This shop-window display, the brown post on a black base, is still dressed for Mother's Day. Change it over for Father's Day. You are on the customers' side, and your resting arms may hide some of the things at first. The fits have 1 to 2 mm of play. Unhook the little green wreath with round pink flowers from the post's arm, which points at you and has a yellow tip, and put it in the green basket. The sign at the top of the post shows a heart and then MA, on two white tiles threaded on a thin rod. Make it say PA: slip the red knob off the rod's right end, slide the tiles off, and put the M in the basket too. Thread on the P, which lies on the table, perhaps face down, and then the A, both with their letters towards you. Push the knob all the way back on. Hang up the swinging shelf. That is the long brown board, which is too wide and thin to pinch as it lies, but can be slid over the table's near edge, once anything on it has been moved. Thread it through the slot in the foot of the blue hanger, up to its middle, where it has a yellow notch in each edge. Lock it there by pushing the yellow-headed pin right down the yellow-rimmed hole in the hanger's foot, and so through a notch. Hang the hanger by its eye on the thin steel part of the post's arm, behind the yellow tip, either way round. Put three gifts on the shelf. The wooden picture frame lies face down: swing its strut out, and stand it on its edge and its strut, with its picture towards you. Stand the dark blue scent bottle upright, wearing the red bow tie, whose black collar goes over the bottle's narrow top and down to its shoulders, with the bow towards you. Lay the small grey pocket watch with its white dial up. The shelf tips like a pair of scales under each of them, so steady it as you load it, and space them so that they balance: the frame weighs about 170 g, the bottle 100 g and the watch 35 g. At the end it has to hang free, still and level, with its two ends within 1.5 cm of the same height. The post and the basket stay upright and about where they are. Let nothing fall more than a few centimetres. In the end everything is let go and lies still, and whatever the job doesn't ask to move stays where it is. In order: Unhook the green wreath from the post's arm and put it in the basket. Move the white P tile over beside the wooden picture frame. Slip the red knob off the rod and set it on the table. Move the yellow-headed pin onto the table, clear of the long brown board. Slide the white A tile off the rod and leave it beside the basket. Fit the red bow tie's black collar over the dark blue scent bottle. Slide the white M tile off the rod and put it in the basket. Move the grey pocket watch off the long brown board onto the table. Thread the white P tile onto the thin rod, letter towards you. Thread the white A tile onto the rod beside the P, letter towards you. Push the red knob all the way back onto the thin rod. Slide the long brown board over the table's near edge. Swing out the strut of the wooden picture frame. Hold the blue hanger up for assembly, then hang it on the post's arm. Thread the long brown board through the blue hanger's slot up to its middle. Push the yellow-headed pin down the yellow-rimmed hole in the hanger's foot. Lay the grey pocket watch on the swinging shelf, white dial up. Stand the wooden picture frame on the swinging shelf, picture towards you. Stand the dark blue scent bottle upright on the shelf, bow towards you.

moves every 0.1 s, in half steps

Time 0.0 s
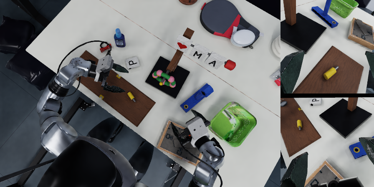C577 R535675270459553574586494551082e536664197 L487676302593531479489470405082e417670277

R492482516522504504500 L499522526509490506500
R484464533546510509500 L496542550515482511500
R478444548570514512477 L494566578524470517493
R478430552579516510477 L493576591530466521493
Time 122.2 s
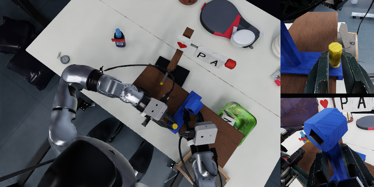C577 R535640275487517598599500513020e540652192 L527655259580529447444505417015e447647297

L500516500
L500508500
L500506500
L500506500
L500506500
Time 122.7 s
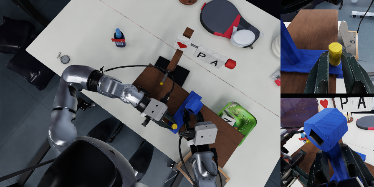C577 R535640275487517598599500513020e540652192 L527656259580530448444505417015e447648297

L500504500
L499504498
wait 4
L498502501500500500514
L498502501500500500514
L500502500500500500511
L500494500
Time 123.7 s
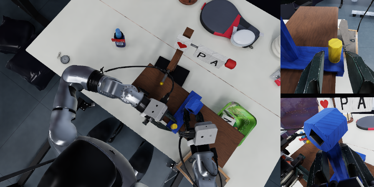C577 R535640275487516598599500513020e540652192 L526657259580531448444504417027e447648297

L500494500
L502494499
L502494499
L502494499
L500496500
hold
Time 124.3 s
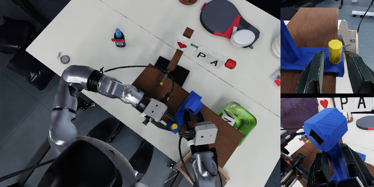C577 R535640275487517598599500513020e540652192 L526656259580530448444504417027e446648297

hold
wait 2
R485512503500498500490 L479490515
R469522508500496500490 L455482530
R457530511498494501490 L439482553496486498500
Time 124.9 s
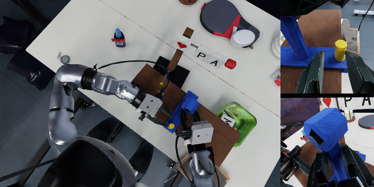C577 R532642276486517598599500514020e539653193 L522655264581531450446506416027e440646297

R455532510497492500490 L436484558491474494500
R451532510500492500490 L441490576486450490500
R448534513502492499490 L445494591484434487500
R443536513500490500490 L448494596483426483507
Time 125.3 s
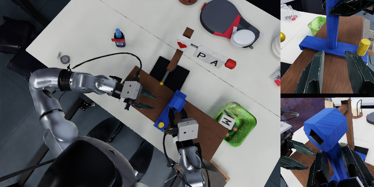C577 R523648277481517597598501519020e539657194 L511656280594525478477500403029e422645292

R442538512500490500490 L449490600483422480507
R444536511500492500490 L448492606482418481509
R447534511502492499490 L445494608482416481506
R451530510502492499490 L440500609483416483508
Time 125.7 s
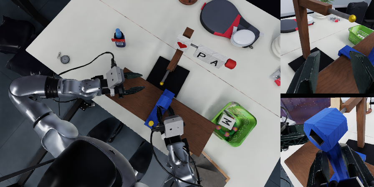C577 R515654279477518596597501524020e538662198 L501656299595516526527490404040e412641285

R454528508500492500490 L436506610482416486505
R460522509500494500490 L416524599481416491507
R465518510502494499490 L399540589480414497505
R477516512e499504513 L380560563480422507508
